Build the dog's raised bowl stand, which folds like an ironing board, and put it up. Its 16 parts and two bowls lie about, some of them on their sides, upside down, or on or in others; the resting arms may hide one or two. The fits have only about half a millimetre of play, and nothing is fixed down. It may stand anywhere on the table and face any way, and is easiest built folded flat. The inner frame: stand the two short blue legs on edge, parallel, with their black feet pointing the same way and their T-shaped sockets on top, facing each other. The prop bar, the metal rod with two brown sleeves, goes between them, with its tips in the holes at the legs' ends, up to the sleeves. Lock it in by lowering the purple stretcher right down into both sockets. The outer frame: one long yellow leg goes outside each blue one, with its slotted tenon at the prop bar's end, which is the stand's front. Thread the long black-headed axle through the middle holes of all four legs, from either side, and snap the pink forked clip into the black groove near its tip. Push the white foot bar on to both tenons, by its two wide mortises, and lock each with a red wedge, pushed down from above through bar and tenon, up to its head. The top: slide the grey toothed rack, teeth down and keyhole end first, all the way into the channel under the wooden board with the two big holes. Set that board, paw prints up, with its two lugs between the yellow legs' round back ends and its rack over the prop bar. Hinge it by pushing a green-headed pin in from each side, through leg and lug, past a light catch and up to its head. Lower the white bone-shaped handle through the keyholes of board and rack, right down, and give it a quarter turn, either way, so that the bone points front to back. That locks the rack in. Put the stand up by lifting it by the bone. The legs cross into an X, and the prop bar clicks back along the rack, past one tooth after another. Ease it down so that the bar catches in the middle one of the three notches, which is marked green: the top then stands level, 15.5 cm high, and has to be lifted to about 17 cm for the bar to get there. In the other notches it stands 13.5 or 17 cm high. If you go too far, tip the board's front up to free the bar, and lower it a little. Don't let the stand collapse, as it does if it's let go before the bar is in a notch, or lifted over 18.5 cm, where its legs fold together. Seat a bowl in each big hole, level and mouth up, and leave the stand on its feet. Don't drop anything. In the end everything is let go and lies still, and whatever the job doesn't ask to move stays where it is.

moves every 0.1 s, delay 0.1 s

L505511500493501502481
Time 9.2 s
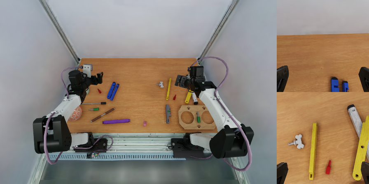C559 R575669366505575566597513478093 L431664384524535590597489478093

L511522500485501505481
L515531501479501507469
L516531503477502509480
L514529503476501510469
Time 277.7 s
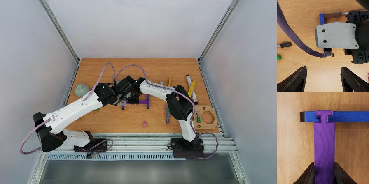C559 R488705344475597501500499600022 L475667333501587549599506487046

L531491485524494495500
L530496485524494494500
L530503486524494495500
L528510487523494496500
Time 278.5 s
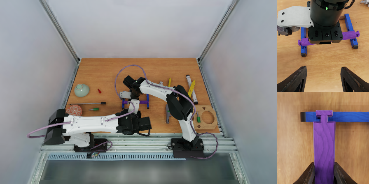C559 R487705344475597501500499600022 L492678319502565576599511488046

L511529505524498493500
L507528507523498493500
L508516507519498493500
L509510507514499492500
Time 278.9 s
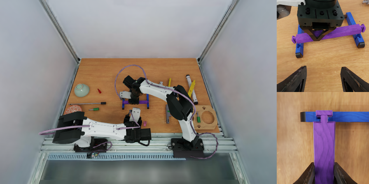C559 R487705344475597501500499600022 L492691318502552585598514490046

L508506506511499492500
L505508505508499494500
L504509504507499496500
L503508503506499497500
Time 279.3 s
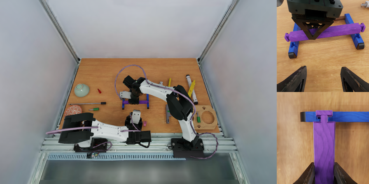C559 R488705344475597501500499600022 L494695319504548588599510491046

L502505503506500497500
L502503503506500497500
L501503503506500498500
L502503503506500499500
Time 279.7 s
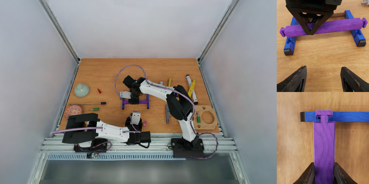C559 R488705344475597501500499600022 L494699319505548588599507491046

L501503503505500500500
L500500503505500500500
L500497502505500500500
L500495502505500500500
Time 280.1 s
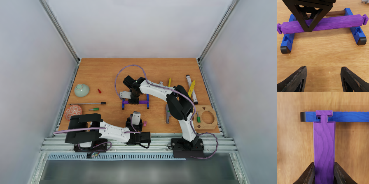C559 R488705344475597501500499600022 L495701319505547588599506491046

L499495502505500501500
L499495502505500501500
L499495502505500501500
L499495502505500501500
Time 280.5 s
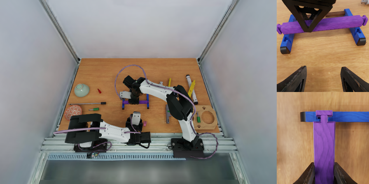C559 R488705344475597501500499600022 L495701319505546589599507491046

L499496502503500501500
L499498501
hold
hold
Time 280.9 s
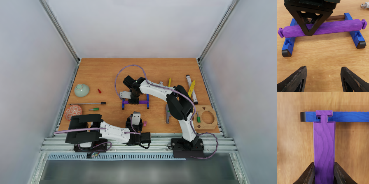C559 R488705344475597501500499600022 L494700320505543590599507491046

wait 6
R500503500
R500506500499499500490
R500509499
R500510500500498500490
R499509499
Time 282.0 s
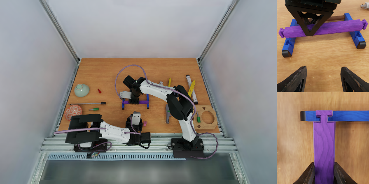C559 R488705344475597501500499600022 L494700320505543590599507491046

R497507500
R496505501
R496504502
R496504501
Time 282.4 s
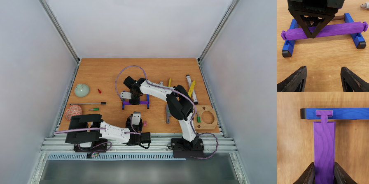C559 R488706344475597500500500600022 L494700320505543590599507491046

R497504501
R497504501
R498504500
R499504499
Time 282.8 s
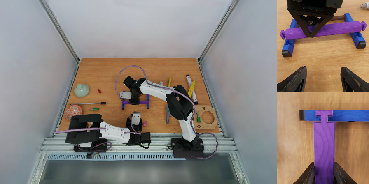C559 R488706345474597501499498600022 L494700320505543590599507491046

R499505499
R500505499
R500505498
R500505498
R500504499
R501504499
R501504499
R500504499
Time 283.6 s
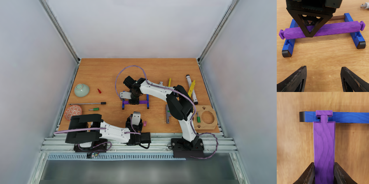C559 R487706345474596501498498600022 L494700320505543590599507491046

R500503499
hold
hold
hold
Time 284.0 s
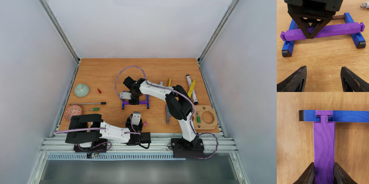C559 R488707344474597501498499600022 L494700320505543590599507491046

hold
R500500500
R500501500
R500503500
R500504500
R500505500
R500506500
R500507500
R500508500
R500508500
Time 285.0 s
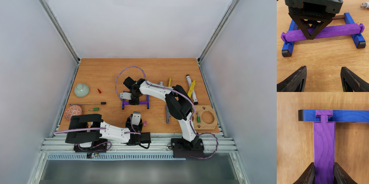C559 R488709344474597501498499600022 L494700320505543590599507491046

R500507500
R500507500
R500507501
R500507500
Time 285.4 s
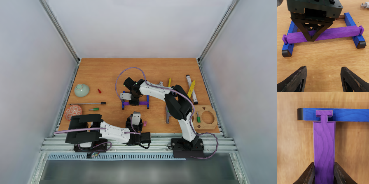C559 R488710344475597500498499600022 L494700320505543590599507491046

R499507501
R499506500
R500506500
R500506500
R500506501
R500506500
R500506500
R499506500
R500505500
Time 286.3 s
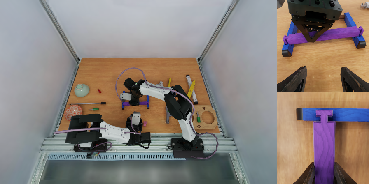C559 R488710344474597501498499600022 L494700320505543590599507491046

R500505500
R500505501
R500505500
R500502500
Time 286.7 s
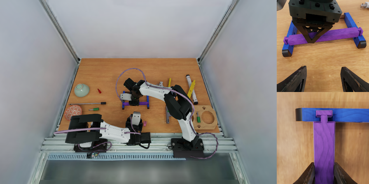C559 R488712344474597500498499600022 L494700320505543590599507491046

R500498500
R500494501
R500494501
R500497501
R500500501
R500503501
R499506500
R500505500
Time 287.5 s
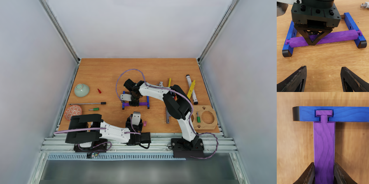C559 R488713344475597500498499600022 L494700320505543590599507491046

R500503500
R500502501
hold
R500502500
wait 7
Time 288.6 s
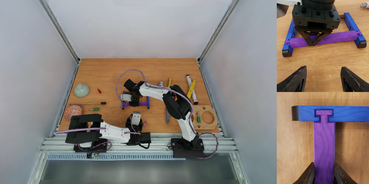C559 R488714344474597501498499600022 L494700320505543590599507491046

R500503500499500501490
R500504500
R500505500499500502490
R500505500
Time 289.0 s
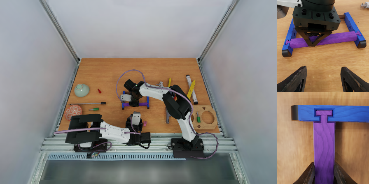C559 R487714344474596501498499600022 L494700320505543590599507491046

R501505500
R502504499
R502503499
R502502500
R502502499
R502502499
R502502499
R502502500
R502502499
R502502499
R502502499
R502502500
R502502499500500501533
R502502499500500501533
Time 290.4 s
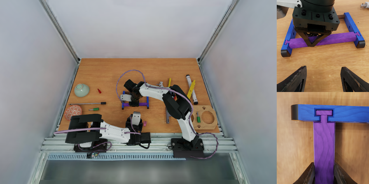C559 R487715344473596501498499600024 L494700320505543590599507491046

R502502499499500501530
R501497501
R499494503
R499495502
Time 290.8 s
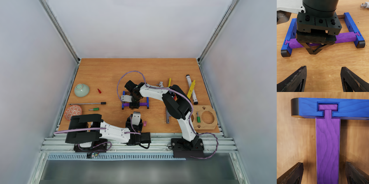C559 R488717344472596499499500600054 L494700320505543590599507491046

R498495502
R498484501
R498474501
R503462501
R509454500
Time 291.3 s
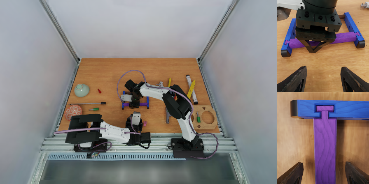C559 R487714344472596499499500600054 L494700320505543590599507491046

R525457499
R537462499
R545471499
R552484494
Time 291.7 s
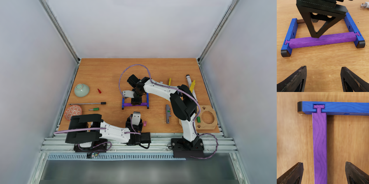C559 R495702347469595502500498600054 L494700320505543590599507491046

R553492491498498497500
R552495490498497497500
R537495490499497497500
R536493491499497498500
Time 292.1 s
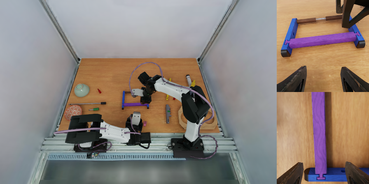C559 R508700346471596502501499600054 L494700320505543590599507491046

R538493491499497498500
R547495490498497498500
R539495491498498498500
R538495491498497499500
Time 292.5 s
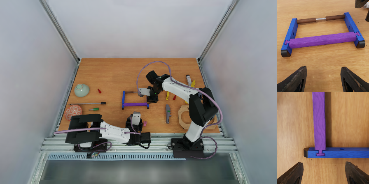C559 R519698347471596503502498600054 L494700320505543590599507491046

R538496489498496499500
R545496487497496498500
R537496488497498498500
R536495488498497498500
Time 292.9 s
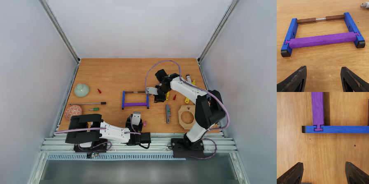C559 R531696347471596503502497600054 L494700320505543590599507491046

R537497486497496498500
R545498484496496498500
R537498486496497498500
R535497485496496499500 L508500506
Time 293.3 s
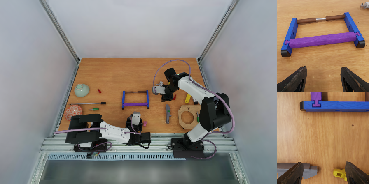C559 R545694348472596505503496600054 L494700320505543590599507491046

R535497484496495499500 L516501511
R542497483495496499500 L523502516500501499500
R535498484495497499500 L523501514
R533498483495496499500 L531499517499503496500
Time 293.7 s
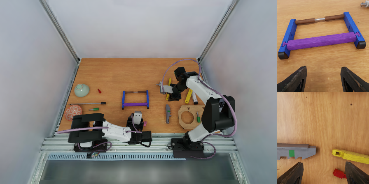C559 R554692348472596505503495600054 L496701322504543590599510491046

R533497482495495500500 L539498518498504496500
R540495483495495500500 L547499523498504496500
R532495485496496500500 L539499519498503496500
R530492486497495500500 L539499519498504496500
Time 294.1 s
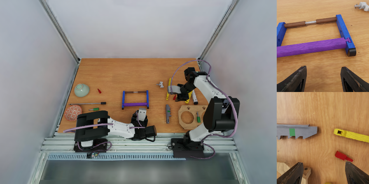C559 R567692347473596504503497600054 L504702327505544589599509490046

R530490489497495500500 L540499520498505496500
R538488491497496500500 L547499524498505496500
R531490492497497500500 L539499519499504496500
R530493490496495500500 L539499519499504496500
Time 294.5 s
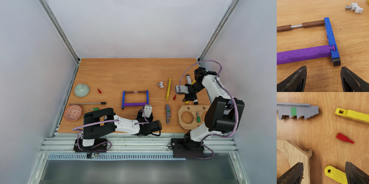C559 R580689347473596506504494600054 L515703334508546588599508487046

R531497489494495501500 L540498520499505496500
R539497489494495501500 L547498525498505495500
R531498490494497501500 L538497521499504495500
R514500489494495501500 L539497521498504495500
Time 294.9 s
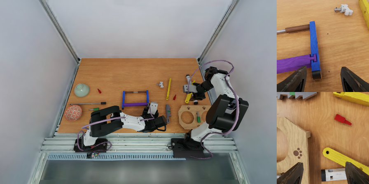C559 R589687346473596507503494600054 L523704338511547588598507484046

R499501488493495501500 L541498522498504496500
R496501489493496501500 L547498526498505496500
R496502491494497501500 L547500528498505496500
R497502492494498500500 L544502527498505498500
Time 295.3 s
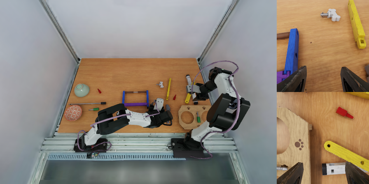C559 R592687345472596506501495600054 L534704344514548587598504482046

R497502493495498500500 L542501525498505498500
R498501495496498500500 L533500518498505498500
R498500497 L527500516498504499500
L524499514499504499500
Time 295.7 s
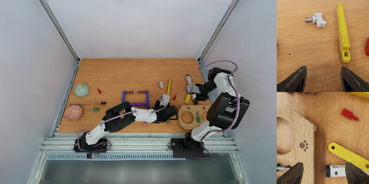C559 R591687344472596501499499600054 L545705350517549585598503479046

L525499515499504498500
L521499514499503498500
L518499512499503498500
L517498511499502498500
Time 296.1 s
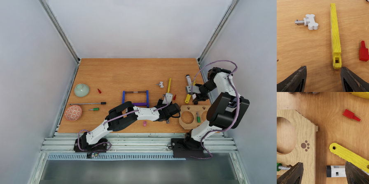C559 R591687343472596500499500600054 L550706354519550585597502476046

L516498510499502498500
L515498510499502498500
L514498511499502498500
L513498510
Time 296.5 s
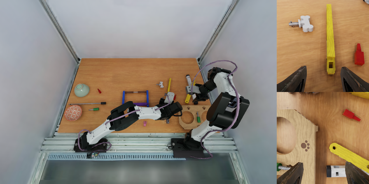C559 R591687343472596500499500600054 L553706355520550584597502475046

L511498509
L509497507
L507497506
L507496506500502497500
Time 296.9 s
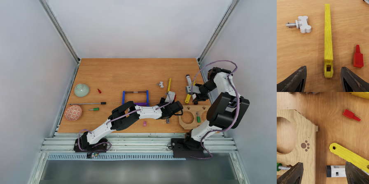C559 R591687343472596500499500600054 L554707356520551584597503475046

L508496506500502497500
L508496506500501497500
L507496506501501497500
L506496504501501497500
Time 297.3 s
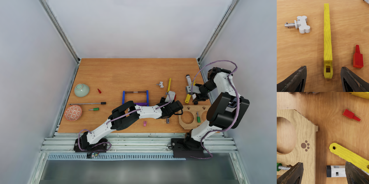C559 R591687343472596500499500600054 L555706357521551583597502474046

L503498501
L503499500
hold
hold
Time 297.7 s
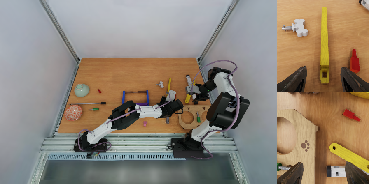C559 R591687343472596500499500600054 L556706357523550583596500474046

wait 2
L499502499
L499502499
L499502499
L499502499
L499501499
L499501499
hold
L499501499
hold
L499501499
L499501499
L502508508
L504513516
L506514518
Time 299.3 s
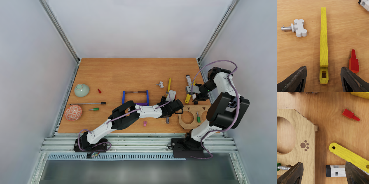C559 R591687344472596500499499600054 L556707358523550583596501474046

L507509522
L509500521
L511493519501500496500
L512491516501500496500
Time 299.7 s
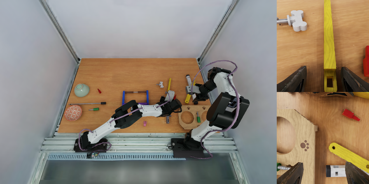C559 R591687344472596500499499600054 L556714362520552583597504474046

L510493513501501497500
L507496512
L505497512
L506497513
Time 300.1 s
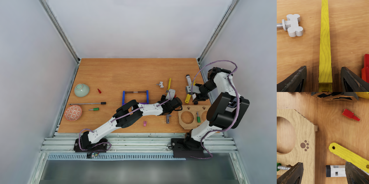C559 R591687344472596500499499600054 L558715365521552583597503474046

L507495514
L506493511501500497500
L505492508
L504492506
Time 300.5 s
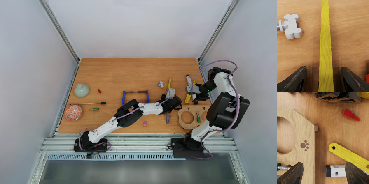C559 R591687344472596500499499600054 L558716367521551583597502474046

L505492505
L505492506
L504493505
L501495504
